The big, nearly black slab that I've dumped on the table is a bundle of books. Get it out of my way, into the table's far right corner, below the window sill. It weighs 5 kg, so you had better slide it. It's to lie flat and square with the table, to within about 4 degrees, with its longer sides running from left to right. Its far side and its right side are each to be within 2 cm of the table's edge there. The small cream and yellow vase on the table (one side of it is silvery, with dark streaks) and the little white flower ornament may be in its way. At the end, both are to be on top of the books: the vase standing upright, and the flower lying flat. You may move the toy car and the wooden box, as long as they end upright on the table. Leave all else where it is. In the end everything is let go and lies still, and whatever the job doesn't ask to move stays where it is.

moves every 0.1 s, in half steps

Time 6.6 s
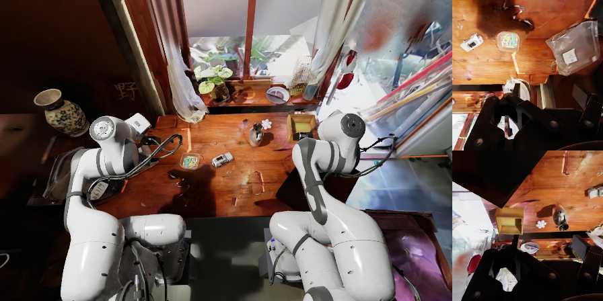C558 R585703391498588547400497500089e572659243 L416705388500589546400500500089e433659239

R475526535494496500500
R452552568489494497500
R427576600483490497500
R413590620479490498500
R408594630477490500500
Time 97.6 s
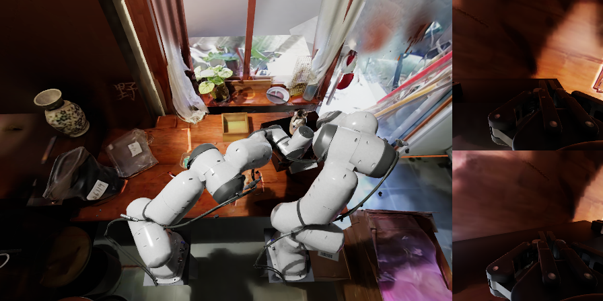C558 R616785410461592492412460474011e592645342 L581787400496600504404498472010e492673337

L506502492
L506502492
R506508497 L507504487500502497500
R511514495500502497500 L507506485500504494500
R508514500 L504506493
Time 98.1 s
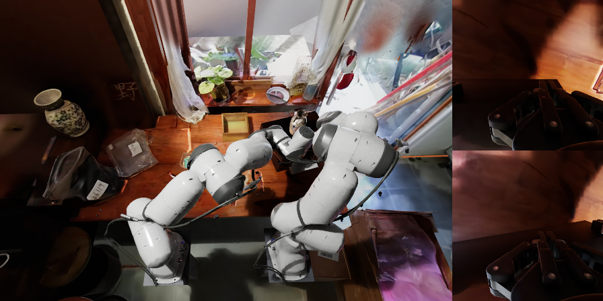C558 R616785410461592492412460474011e592645342 L581787400496600504404498471010e492673337

R508510506 L503506500
R505504514503502497500 L498502513503502494500
R502500523 L495500524504502496500
R501492533506502497500 L491490537507502496500
R498486544509502497500 L488480551510502496500
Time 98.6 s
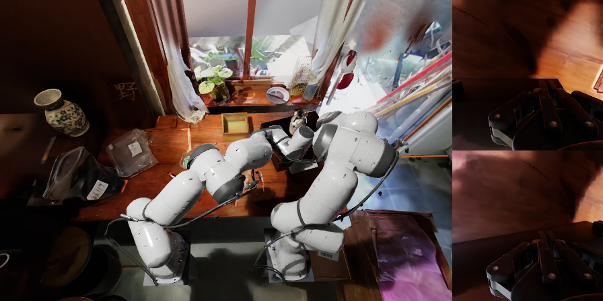C558 R617786410461592492412460474011e592645342 L581787400497600504404498471010e492673337

R495484547509504497500 L485480556510504496500
R491484551509506497500 L482478562510506496500
R486484552509506497500 L479476567510508496500
R485484556509508497500 L473476573510508496500
R480482560509510497500 L470474579510508496500
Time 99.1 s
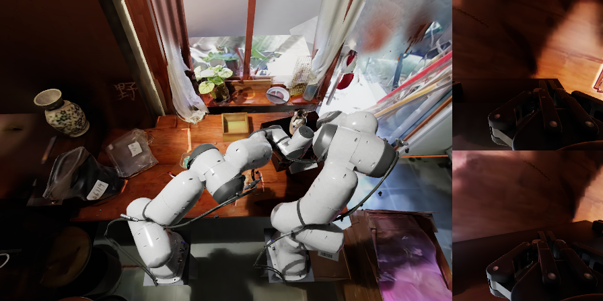C558 R617785411461592492412460474011e592645342 L581786401497600504404498472010e492673337

R479480565509512497500 L467474584510510496500
R476480567509512497500 L464474590511512495500
R475480569509512497500 L464474590511512495500
R476480567509512497500 L464474590510512496500
R475482566509512497500 L466476588509510495500
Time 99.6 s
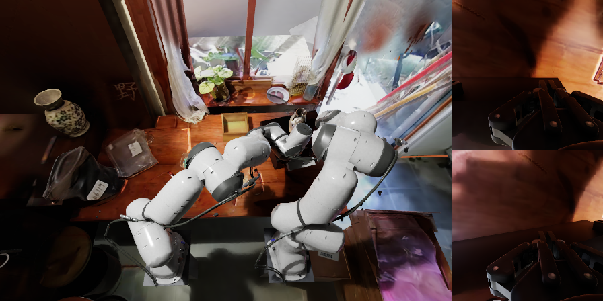C558 R615785413461592493411460477011e592645342 L579785404497600505403498475010e491672338

R476482565509512497500 L467478587509510495500
R476482565509512497500 L467480587509510495500
R477482566509514497500 L469480586511510495500
R477482566509514497500 L469482589511512495500
R476482567509514497500 L467482590511512495500
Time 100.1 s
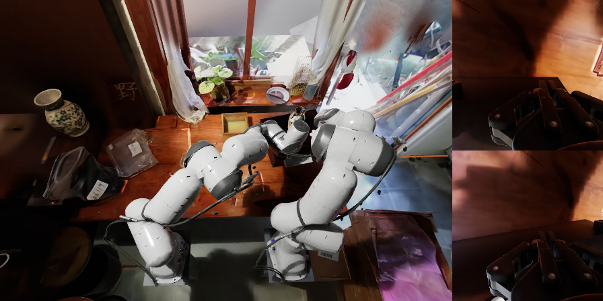C558 R613784415460592495410460480011e591645343 L577785408497600505402498478010e490672339

R476482567509512497500 L467484590511512495500
R476484567509512497500 L467484590511512495500
R500500500500500500500 L500500500500500500500
L500500500
hold
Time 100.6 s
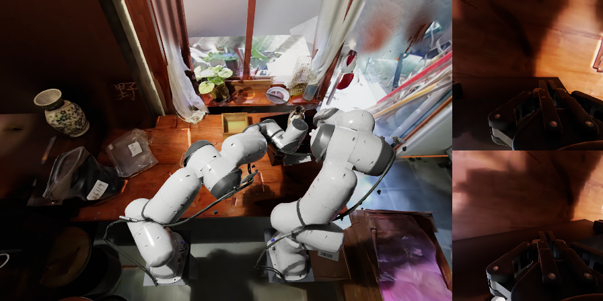C558 R613784417460592495410460481011e591645343 L576784409498600505402499479010e489672340

hold
R499514496 L496512496
R497528491 L489524491500502497500
R497526497 L489522497
R497520506501502499500 L489518505
R497508517506502497500 L491508520503502494500
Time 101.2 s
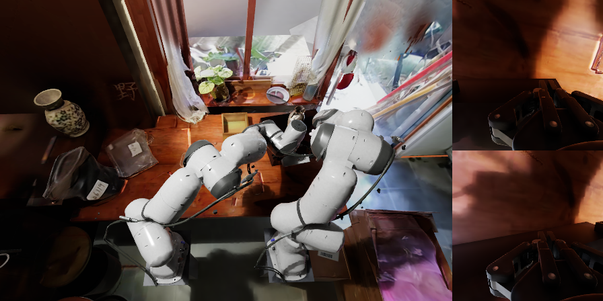C558 R612786416460592494410460481011e591646344 L574786409497600504402498479010e489672340

R495500527506502497500 L494500531506502494500
R492490535509504497500 L491490545509502495500
R491482545510504499500 L489480561511502495500
R488482548510506499500 L486478566513504493500
R485480553510508499500 L483478572513504493500
R482478556510508499500 L479476579513506493500
R479478562510510499500 L476476584513508493500
